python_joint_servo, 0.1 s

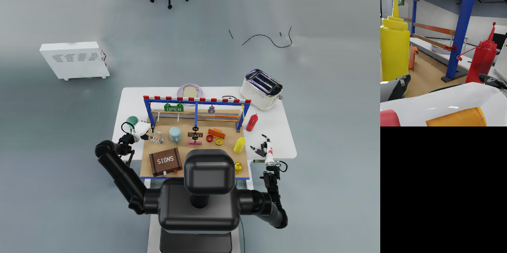R joints -6 -21 87 75 -73 -8 15, 440 -378 102, 69 73 4, 71 -68 18, 95, tips -47 91 189, -47 207 191, -51 123 149, -71 125 142, -93 128 136. L joints -103 44 70 -89 43 44 -17, 446 282 136, 1 -58 -81, 99 -8 7, 29, tips -1 134 171, 5 188 184, 17 140 131, 32 150 122, 53 158 115. Camera -172 33 1299, 51 1 -86, 3 -100 0
right.servo_j([-0.110, -0.369, 1.512, 1.300, -1.275, -0.134, 0.266])
right.gripper.move(0.095)
right.move_thumb(-0.047, 0.091, 0.189)
right.move_index(-0.047, 0.207, 0.191)
right.move_middle(-0.051, 0.123, 0.149)
right.move_ring(-0.071, 0.125, 0.142)
right.move_little(-0.093, 0.128, 0.136)
left.servo_j([-1.799, 0.761, 1.222, -1.560, 0.750, 0.770, -0.293])
left.gripper.move(0.029)
left.move_thumb(-0.001, 0.134, 0.171)
left.move_index(0.005, 0.188, 0.184)
left.move_middle(0.017, 0.140, 0.131)
left.move_ring(0.032, 0.150, 0.122)
left.move_little(0.053, 0.158, 0.115)

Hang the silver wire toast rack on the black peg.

left.servo_j([-1.715, 0.814, 1.115, -1.529, 1.017, 0.775, -0.160])
left.gripper.move(0.027)
